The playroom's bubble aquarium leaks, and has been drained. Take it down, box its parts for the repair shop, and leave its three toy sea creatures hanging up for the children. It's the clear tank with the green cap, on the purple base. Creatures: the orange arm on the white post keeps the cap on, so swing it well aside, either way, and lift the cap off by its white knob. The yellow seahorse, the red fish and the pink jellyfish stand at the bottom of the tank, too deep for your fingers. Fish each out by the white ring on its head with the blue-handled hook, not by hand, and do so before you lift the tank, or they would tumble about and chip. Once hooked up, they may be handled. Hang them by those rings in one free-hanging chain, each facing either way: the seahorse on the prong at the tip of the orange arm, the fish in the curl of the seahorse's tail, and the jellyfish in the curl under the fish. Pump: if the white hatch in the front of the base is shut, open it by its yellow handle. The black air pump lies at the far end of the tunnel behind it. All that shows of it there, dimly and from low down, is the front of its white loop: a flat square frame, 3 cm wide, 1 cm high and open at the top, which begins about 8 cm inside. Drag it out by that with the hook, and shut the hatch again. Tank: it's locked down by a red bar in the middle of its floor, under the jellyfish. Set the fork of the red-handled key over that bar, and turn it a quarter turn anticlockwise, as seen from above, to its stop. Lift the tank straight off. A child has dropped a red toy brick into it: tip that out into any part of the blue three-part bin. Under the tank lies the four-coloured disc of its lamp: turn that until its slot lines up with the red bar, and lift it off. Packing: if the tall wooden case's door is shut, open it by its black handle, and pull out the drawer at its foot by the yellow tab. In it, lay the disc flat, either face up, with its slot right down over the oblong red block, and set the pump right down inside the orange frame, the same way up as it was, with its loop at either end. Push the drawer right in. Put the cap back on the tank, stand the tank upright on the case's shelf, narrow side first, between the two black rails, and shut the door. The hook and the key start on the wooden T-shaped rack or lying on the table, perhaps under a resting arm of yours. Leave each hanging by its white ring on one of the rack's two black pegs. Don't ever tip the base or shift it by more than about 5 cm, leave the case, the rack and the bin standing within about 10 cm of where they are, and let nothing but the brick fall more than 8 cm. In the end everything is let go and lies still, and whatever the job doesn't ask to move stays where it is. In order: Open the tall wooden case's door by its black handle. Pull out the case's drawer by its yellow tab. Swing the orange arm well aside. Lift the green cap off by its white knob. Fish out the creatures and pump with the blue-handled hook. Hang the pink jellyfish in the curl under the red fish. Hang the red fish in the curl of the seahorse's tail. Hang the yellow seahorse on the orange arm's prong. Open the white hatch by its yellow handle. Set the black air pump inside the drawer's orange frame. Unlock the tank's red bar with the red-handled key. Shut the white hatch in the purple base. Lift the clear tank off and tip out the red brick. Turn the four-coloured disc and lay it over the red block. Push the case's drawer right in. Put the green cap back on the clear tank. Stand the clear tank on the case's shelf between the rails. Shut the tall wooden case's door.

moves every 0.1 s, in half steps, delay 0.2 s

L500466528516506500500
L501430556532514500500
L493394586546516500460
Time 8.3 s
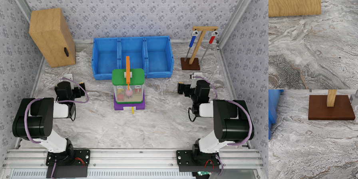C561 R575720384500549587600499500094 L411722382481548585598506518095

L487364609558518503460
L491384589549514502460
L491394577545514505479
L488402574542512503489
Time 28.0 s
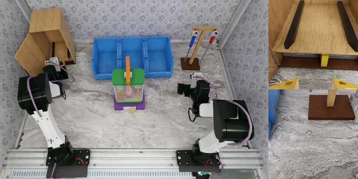C561 R575720384500549587600499500094 L388722413480537591598500522031

L524530527491512500500
L525530525492512498500
L524530518492512498500
L517528510494508499500
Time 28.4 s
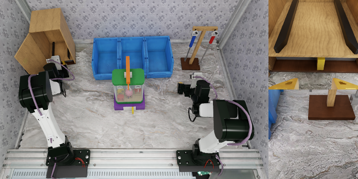C561 R575720384500549587600499500094 L389723416482538591598500519031

L512522502494504499500
L505518498496502500500
L505518498
L507518499
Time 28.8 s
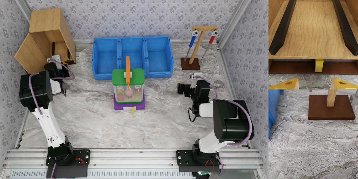C561 R575720384500549587600499500094 L389724417483539590598500519031

L507518499
L507518499
L507518499
L507518499
L505518498
L505516498
L504512500
L504508500
L506508501
L506508501
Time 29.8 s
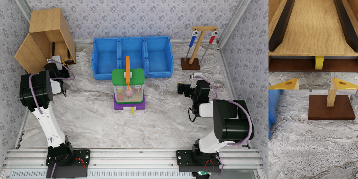C561 R575720384500549587600499500094 L389725417483540590598500519031

L504508500
L504508500
L506506501
L506506501
L506506501
L504506500
L504506500
L503506523506502501500
L503506540514502503500
L502500542517502503500
L503494540515500502500
L502484538514500503500
L500482541514500503500
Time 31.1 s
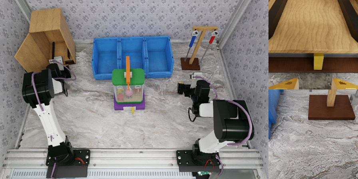C561 R575720384500549587600499500094 L389731420484540590598500518031

L501488531511500501500
L500492525507500499500
L499492522507498499500
L499490527
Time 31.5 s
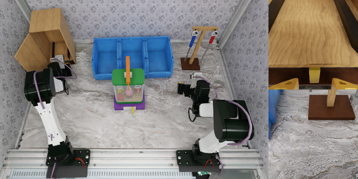C561 R575720384500549587600499500094 L390731424484537591599500517031

L500496525503498499500
L498496515
L497496505
hold
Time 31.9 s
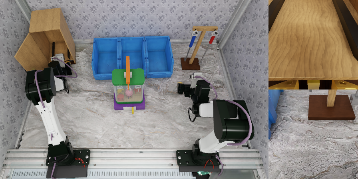C561 R575720384500549587600499500094 L389730427484536592599500517031

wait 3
L498502499500498500495
L498500499500500500495
L498500499500500500492
L498500499501500498492
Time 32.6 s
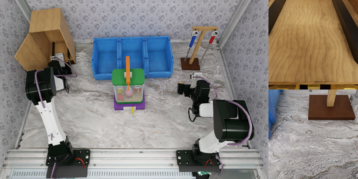C561 R575720384500549587600499500094 L389730427484536592599500517029

L498500499501500498492
L498500499500500500492
L498500499500500500492
L498500499501500498493
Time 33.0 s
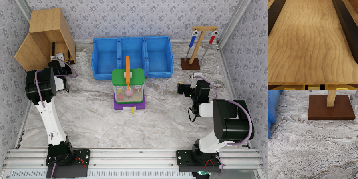C561 R575720384500549587600499500094 L389730427484536592599500517016

L500500500501500498495
L500500500501500498495
L500500500500502500495
L500500500500502500495
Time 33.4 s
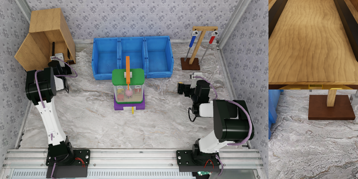C561 R575720384500549587600499500094 L389730427483536592598500518010

L500500500500502500506
hold
hold
hold
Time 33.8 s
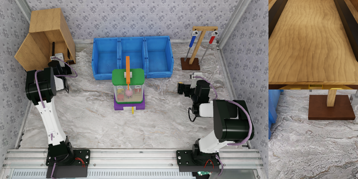C561 R575720384500549587600499500094 L389730427483536592598500518010

L506488473506502501500
L509478448511502501500
L515480421510502503500
L519480410508504502500
L516480438506504501500
